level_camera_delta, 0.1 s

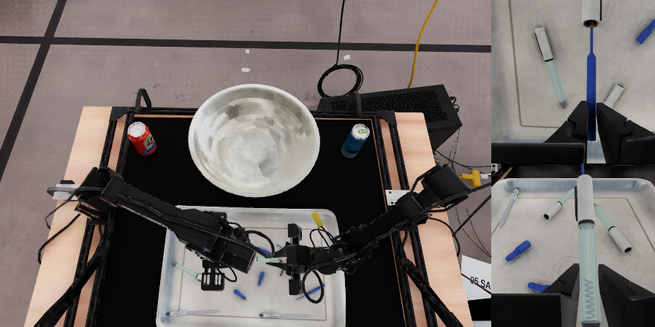R 66 953 158, -91 41 4, 3 -3 100, 13. L -70 884 159, 6 100 1, -1 1 -100, 6. Camera 1024, 0 90 43, 100 0 0

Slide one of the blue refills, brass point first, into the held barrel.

R500500500500500500487 L519509500500500500494
